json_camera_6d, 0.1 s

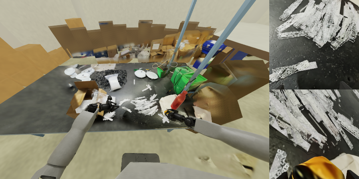R 325 230 763, -52 -11 85, 31 -95 6, 54. L -175 158 737, 74 3 67, 61 39 -69, 51. Base. Camera 863, -2 -66 -75
{"right": {"position": [0.325, 0.230, 0.763], "rotation": [-0.795, -0.297, -0.529, 0.311, -0.948, 0.065], "gripper": 0.054}, "left": {"position": [-0.175, 0.158, 0.737], "rotation": [0.281, -0.922, -0.267, 0.612, 0.387, -0.690], "gripper": 0.051}, "base": [0.000, 0.000, 0.000]}

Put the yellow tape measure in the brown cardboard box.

{"right": {"position": [0.277, 0.219, 0.764], "rotation": [-0.778, -0.198, -0.595, 0.279, -0.959, -0.045], "gripper": 0.014}, "left": {"position": [-0.140, 0.163, 0.738], "rotation": [0.274, -0.919, -0.284, 0.570, 0.393, -0.721], "gripper": 0.053}, "base": [0.000, 0.000, 0.000]}
